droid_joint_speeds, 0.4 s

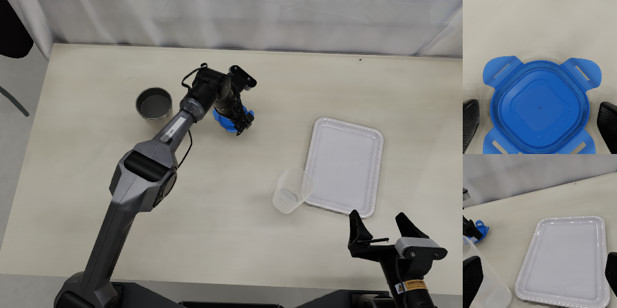R joints 1 7 -7 10 25 4, 179 -275 207, 93 12 -36, 3 -97 -25, 99. L joints -26 149 -131 -7 62 22, 497 26 30, 18 -18 -97, -71 -70 0, 98. Camera 52 18 912, 34 1 -94, 3 -100 0

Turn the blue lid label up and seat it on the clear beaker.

[0.00, 0.00, 0.00, 0.00, 0.00, 0.00, 0.00, 0.00, 0.06, -0.03, 0.00, 0.00, 0.00, 0.00]
